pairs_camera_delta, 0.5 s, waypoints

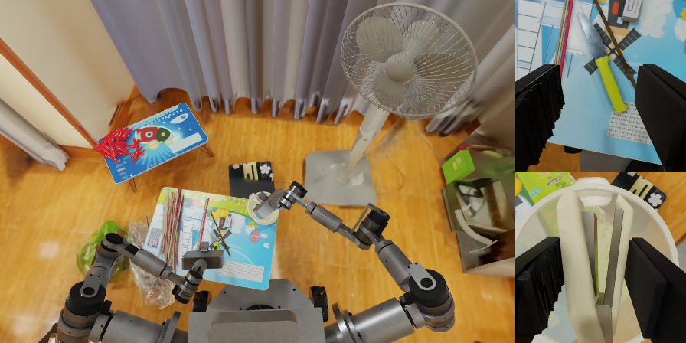R 25 140 1445, -25 9 96, 75 -61 25, 39. L -195 317 1333, 1 -5 100, 100 -4 -1, 47. Camera 1507, -2 -41 -91

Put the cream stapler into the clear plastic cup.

R: position x=-1 y=+15 z=+26 rotation rx=-0.6 ry=+0.3 rz=-0.8 grip=-6 | L: position x=+0 y=+0 z=+0 grip=-2
